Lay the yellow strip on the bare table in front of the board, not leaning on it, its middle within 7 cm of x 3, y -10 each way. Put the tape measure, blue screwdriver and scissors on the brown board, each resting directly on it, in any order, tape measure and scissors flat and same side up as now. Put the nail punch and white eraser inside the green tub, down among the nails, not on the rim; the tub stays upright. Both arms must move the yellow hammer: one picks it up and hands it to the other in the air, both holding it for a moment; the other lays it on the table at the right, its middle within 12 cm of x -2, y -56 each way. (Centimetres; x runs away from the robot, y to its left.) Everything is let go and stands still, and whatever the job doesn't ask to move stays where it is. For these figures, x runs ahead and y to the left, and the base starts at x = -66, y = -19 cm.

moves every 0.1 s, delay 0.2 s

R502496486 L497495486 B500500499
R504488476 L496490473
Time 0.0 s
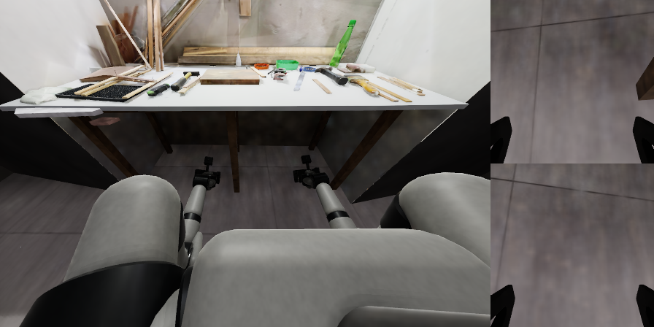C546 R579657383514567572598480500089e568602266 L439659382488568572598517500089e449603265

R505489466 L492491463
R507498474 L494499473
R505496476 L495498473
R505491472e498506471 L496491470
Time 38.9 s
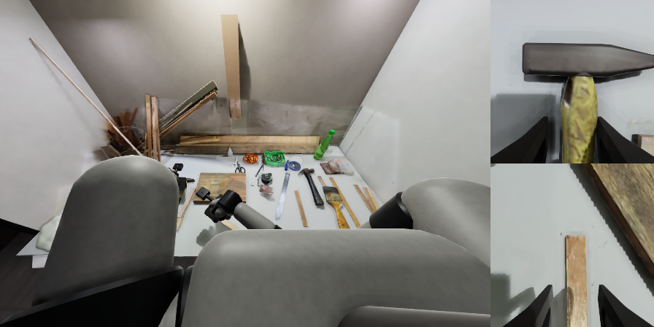C545 R463654319457587525552501585033e550603263 L410667362499592540600501501034e435581273

L502500508
L503499505
L502499503
L502499503
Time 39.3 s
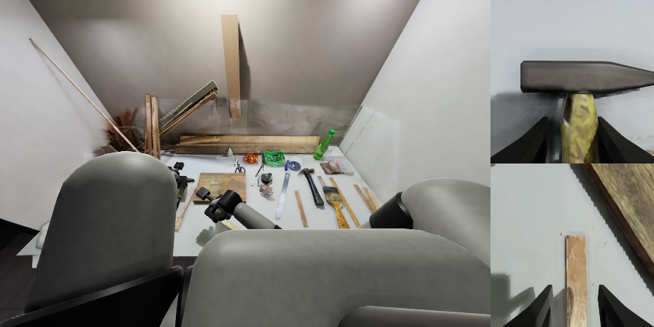C545 R463654319457587525552501585033e550603263 L410668365499592540600501500034e437580276

L502500503
L502501502
L500500500
L500500500
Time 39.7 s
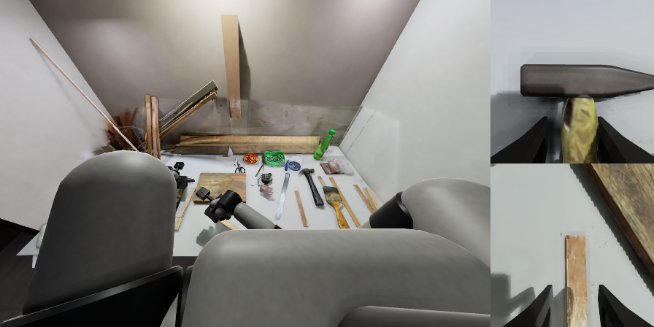C545 R463654319457587525552501585033e550603263 L410668365499591541600501500035e437580277

hold
hold
hold
hold
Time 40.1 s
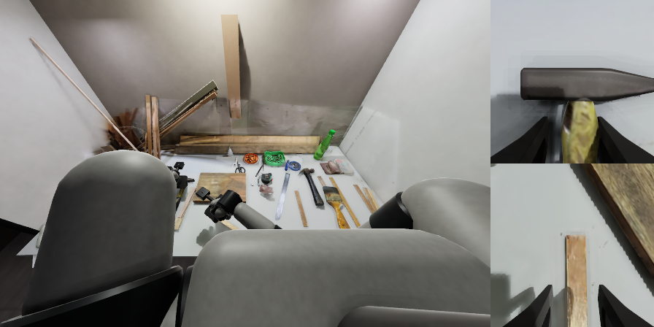C545 R463654319457587525552501585033e550603263 L410668366499591541600501499035e437580277

L501499500500500500495
L502499500500501500495
L502499500500501500466
L501500499500500500469
L500500499500500500476
L499500498500500500476
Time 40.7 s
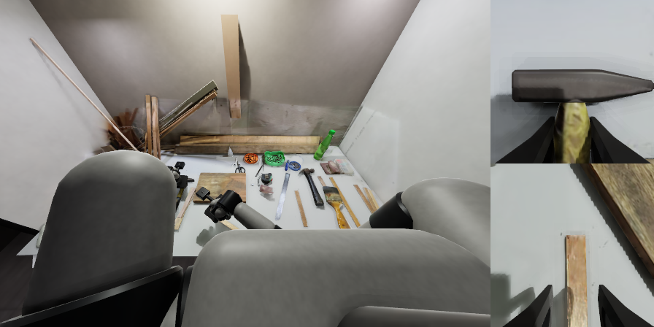C545 R463654319457587525552501585033e550603263 L411668366500591541600500499025e437580277

L499500498500500500476
L498488499
L496475499
L493465501
L490459506
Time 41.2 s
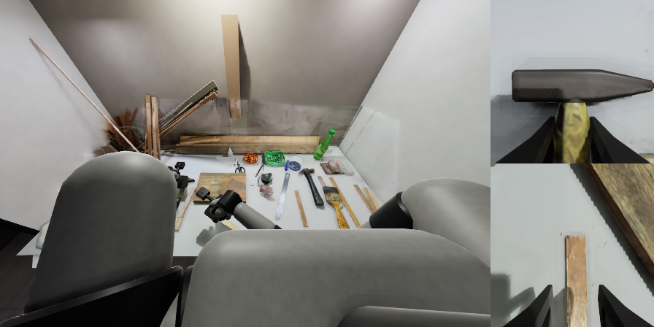C545 R463654319457587525552501585033e550603263 L412667365502591540600499498025e436580276

L490471506
L493486503
L497495501
L498495502
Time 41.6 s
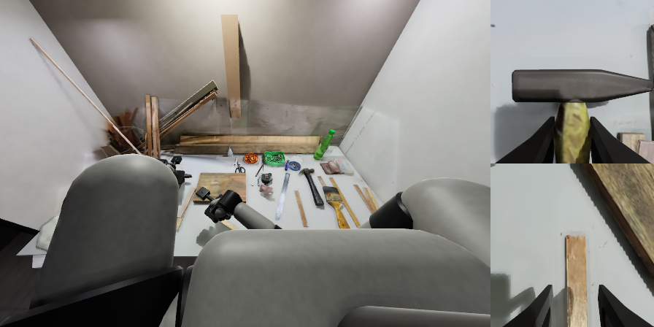C545 R463654319457587525552501585033e550603263 L410657365501591541600500497025e432579272

L498493504
L498492504
L498492504
L498493504
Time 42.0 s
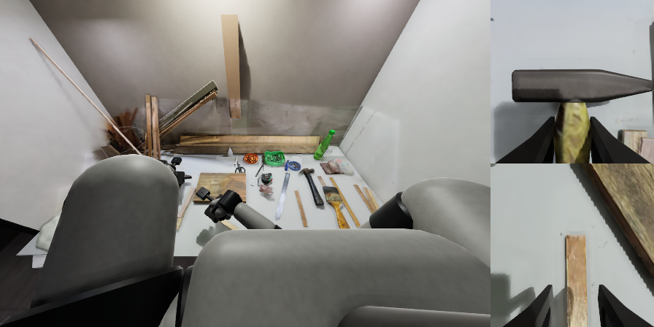C545 R463654319457587525552501585033e550603263 L410658364501592540600500498025e432579272

L499494504
L499496502
L499498501
hold
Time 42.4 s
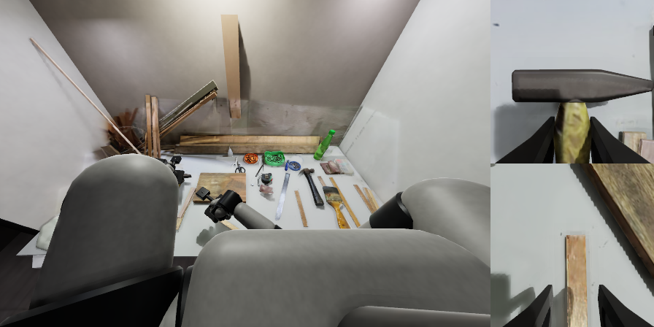C545 R463654319457587525552501585033e550603263 L410656365500591541600500498025e431578272

hold
R507495502497502504500 L514494498499500494490
R514490504494504509500 L529490496497500488490
R517490505493505509500 L532490496498500487490
R516492503493505509500 L533492494498501487490
R515491500492505510500 L536493492498501485490
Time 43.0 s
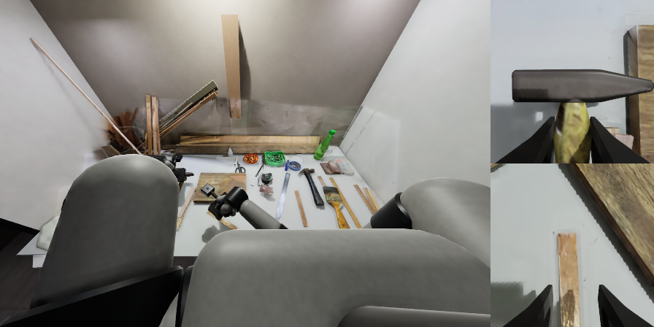C545 R467651322452585524555508583033e553604262 L416653366508591540600492499025e431578272

R513492500493504509500 L533495493498501487490
R514492500493503509500 L532493494498501487490
R514490500492504511500 L538491494498501485490
R514493502494504508500 L535493496499502486490
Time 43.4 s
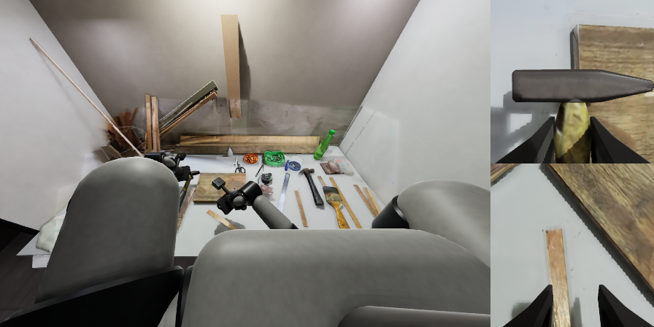C545 R473648324443580520558522578033e558606260 L427649364523590538597476499025e431580270

R512493500494504509505 L535494495499502486490
R513491499492504511505 L538492493499501484490
R513492501494504509500 L534493495499501486490
R512492501494504509500 L535493495499502486490
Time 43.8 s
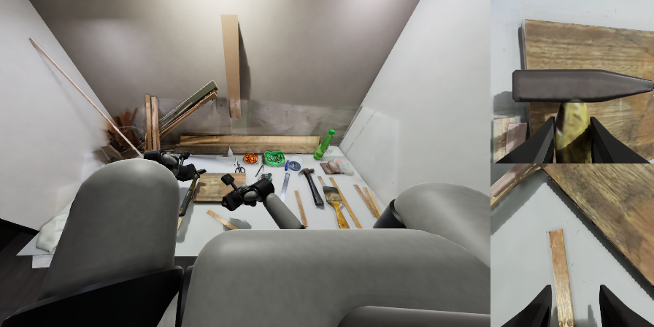C545 R478644326434574516559537572036e561607257 L438645363538585537591459499025e432582269

R511489499492504512500e507501493 L538491494499502483490
R513492502494504508500e508500496 L534492495500502485490
R514493502495504507500 L534493495500502486490
R513489503493504510500 L538490494499502483490e504505497
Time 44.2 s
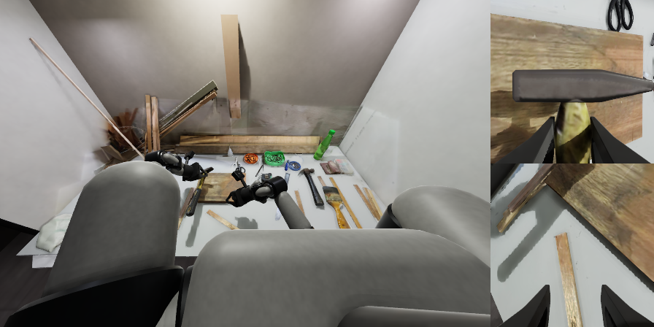C545 R484641328426566515558551564037e563608254 L450641362553577536583444498025e435585268

R512491503494504509500 L534490495499501485490e501502498
R510491502494504509500 L531492494499501487490
R509487499493504512500 L532492494499501486490
R512491503494505509500 L529492495500501487490
